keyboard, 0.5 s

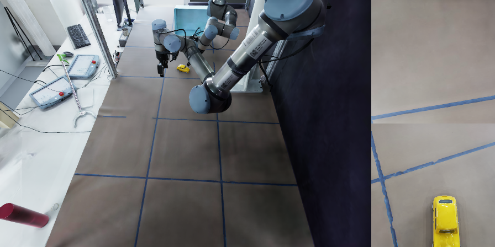R 35 909 1216, -42 89 19, 40 -1 91, 87. L -136 818 988, 0 100 0, -23 0 -97, 87. Camera 1012, 0 81 58, 100 0 0

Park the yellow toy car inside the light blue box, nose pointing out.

R> a21 f35 w16 i3 j8
